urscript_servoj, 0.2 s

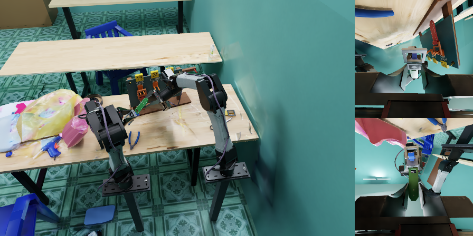R joints 26 119 93 -43 -64 94, 315 115 199, -27 88 -40, -87 -40 -29, 29. L joints 24 80 41 -27 55 -92, 301 188 150, 54 -66 -52, 84 39 37, 38. Camera -539 74 974, 69 -10 -72, -14 -99 0
servoj([0.4621, 2.0743, 1.6171, -0.7588, -1.1246, 1.6389]) # right
rq_move(169) # right
servoj([0.4135, 1.3968, 0.7081, -0.4717, 0.9650, -1.6130]) # left
rq_move(144) # left

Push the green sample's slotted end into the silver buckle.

servoj([0.4588, 2.0209, 1.5902, -0.7472, -1.1103, 1.6170]) # right
rq_move(206) # right
servoj([0.4119, 1.4027, 0.7083, -0.4800, 0.9630, -1.6107]) # left
rq_move(184) # left
